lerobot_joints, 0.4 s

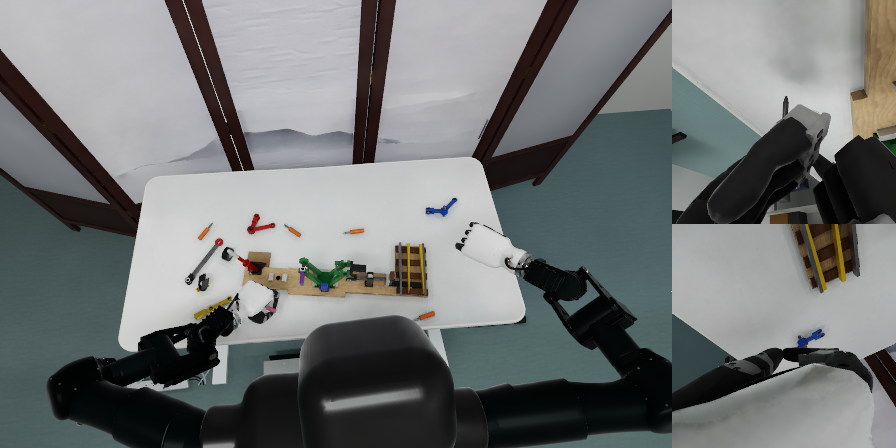R joints 40 -85 27 97 -130 -26 24, 391 -347 220, 35 -2 -94, 49 86 17, 0, tips -17 148 181, -14 172 188, -25 143 149, -46 148 144, -68 151 138. L joints -45 58 -5 -116 102 5 22, 307 165 60, -20 -50 -84, 89 -45 5, 10, tips 45 123 189, 46 176 195, 49 130 149, 69 135 140, 89 138 130. Camera -7 12 1143, 47 -3 -88, -7 -100 0
{"right_j1.pos": 40.3, "right_j2.pos": -85.0, "right_j3.pos": 27.1, "right_j4.pos": 97.2, "right_j5.pos": -129.7, "right_j6.pos": -25.8, "right_j7.pos": 23.7, "right_grip.pos": 0, "right_thumb_x.pos": -17.5, "right_thumb_y.pos": 147.8, "right_thumb_z.pos": 181.2, "right_index_x.pos": -13.8, "right_index_y.pos": 171.8, "right_index_z.pos": 187.7, "right_middle_x.pos": -25.0, "right_middle_y.pos": 142.7, "right_middle_z.pos": 149.3, "right_ring_x.pos": -46.4, "right_ring_y.pos": 147.6, "right_ring_z.pos": 143.6, "right_little_x.pos": -67.7, "right_little_y.pos": 150.8, "right_little_z.pos": 138.2, "left_j1.pos": -44.8, "left_j2.pos": 58.0, "left_j3.pos": -4.6, "left_j4.pos": -115.9, "left_j5.pos": 102.0, "left_j6.pos": 4.6, "left_j7.pos": 21.6, "left_grip.pos": 11, "left_thumb_x.pos": 44.6, "left_thumb_y.pos": 123.4, "left_thumb_z.pos": 188.6, "left_index_x.pos": 45.7, "left_index_y.pos": 176.4, "left_index_z.pos": 194.5, "left_middle_x.pos": 49.4, "left_middle_y.pos": 130.4, "left_middle_z.pos": 148.5, "left_ring_x.pos": 69.4, "left_ring_y.pos": 134.5, "left_ring_z.pos": 140.3, "left_little_x.pos": 89.4, "left_little_y.pos": 138.0, "left_little_z.pos": 129.5}

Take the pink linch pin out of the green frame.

{"right_j1.pos": 40.3, "right_j2.pos": -85.0, "right_j3.pos": 27.1, "right_j4.pos": 97.2, "right_j5.pos": -129.7, "right_j6.pos": -25.8, "right_j7.pos": 23.7, "right_grip.pos": 0, "right_thumb_x.pos": -17.5, "right_thumb_y.pos": 147.2, "right_thumb_z.pos": 181.5, "right_index_x.pos": -13.8, "right_index_y.pos": 171.2, "right_index_z.pos": 187.6, "right_middle_x.pos": -25.0, "right_middle_y.pos": 142.7, "right_middle_z.pos": 149.3, "right_ring_x.pos": -46.4, "right_ring_y.pos": 147.6, "right_ring_z.pos": 143.6, "right_little_x.pos": -67.7, "right_little_y.pos": 150.8, "right_little_z.pos": 138.2, "left_j1.pos": -44.8, "left_j2.pos": 53.6, "left_j3.pos": 0.9, "left_j4.pos": -120.6, "left_j5.pos": 116.0, "left_j6.pos": -4.6, "left_j7.pos": 37.5, "left_grip.pos": 0, "left_thumb_x.pos": 44.6, "left_thumb_y.pos": 123.2, "left_thumb_z.pos": 188.6, "left_index_x.pos": 45.7, "left_index_y.pos": 176.4, "left_index_z.pos": 194.5, "left_middle_x.pos": 49.4, "left_middle_y.pos": 130.4, "left_middle_z.pos": 148.5, "left_ring_x.pos": 69.4, "left_ring_y.pos": 134.5, "left_ring_z.pos": 140.3, "left_little_x.pos": 89.4, "left_little_y.pos": 138.0, "left_little_z.pos": 129.5}
